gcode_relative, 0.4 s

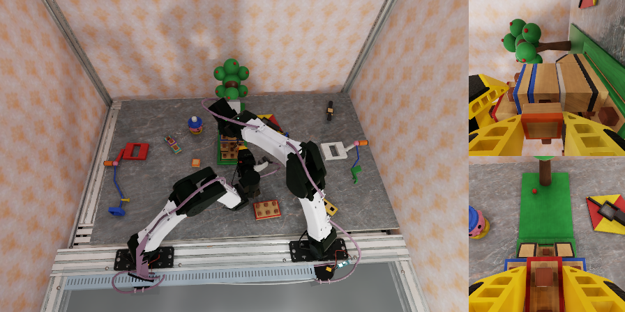R 451 -19 153, 66 -2 -75, -4 -100 -1, 31. L 373 -56 86, 99 15 2, 2 1 -100, 31. Camera -175 4 956, 52 -3 -85, -5 -100 0

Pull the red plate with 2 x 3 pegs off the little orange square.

T1 G91 G1 X0.0 Y0.0 Z-0.6 A0.0 B0.0 C0.0 S0.0
T2 G91 G1 X0.8 Y0.2 Z0.1 A0.0 B0.0 C0.0 S0.0
